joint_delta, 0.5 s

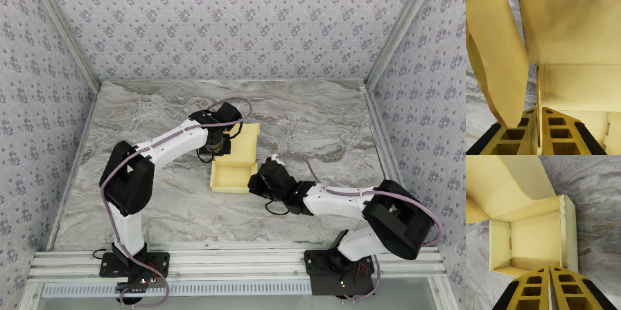R joints 48 80 29 6 6 61, 244 -58 55, 55 46 -70, -7 -81 -58, 0. L joints -41 109 86 -51 -13 -35, 347 66 99, 35 0 -94, -3 -100 -2, 1. Camera -186 15 942, 52 -1 -86, -1 -100 0

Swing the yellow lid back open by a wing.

R500500500500501500500 L511530545450523508499
